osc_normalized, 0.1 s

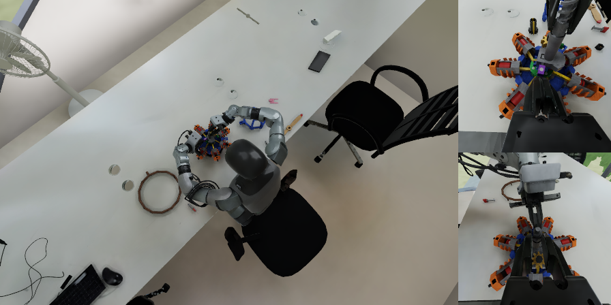R 325 -34 145, 14 86 -49, 99 -16 -1, 13. L 339 16 89, 3 -78 -62, -100 -5 1, 0. Camera -76 196 1235, 23 -20 -95, -68 -74 -1

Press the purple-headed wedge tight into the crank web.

[0.001, 0.005, 0.000, 0.000, 0.000, 0.000, 1.00, -0.001, -0.010, -0.002, 0.000, 0.000, 0.000, 1.00]
